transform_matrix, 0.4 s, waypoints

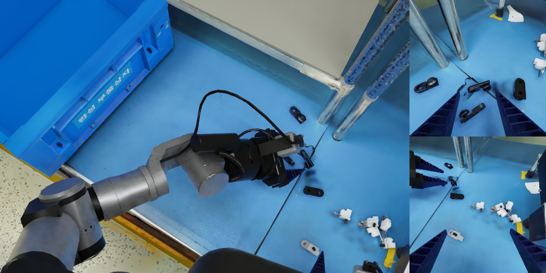R 239 -232 108, 80 10 -59, 14 -99 2, 103. L 432 -84 40, 44 -73 -53, -86 -51 0, 60. Camera 121 34 1132, 25 9 -96, 32 -95 0
right matrix: 0.584 0.137 0.800 0.239 0.096 -0.990 0.100 -0.232 0.806 0.018 -0.591 0.108; gripper: 0.103
left matrix: 0.269 -0.859 0.436 0.432 -0.459 -0.512 -0.726 -0.084 0.847 -0.005 -0.532 0.040; gripper: 0.060

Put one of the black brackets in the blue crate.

left matrix: 0.272 -0.855 0.443 0.441 -0.454 -0.519 -0.724 -0.103 0.848 -0.004 -0.529 0.012
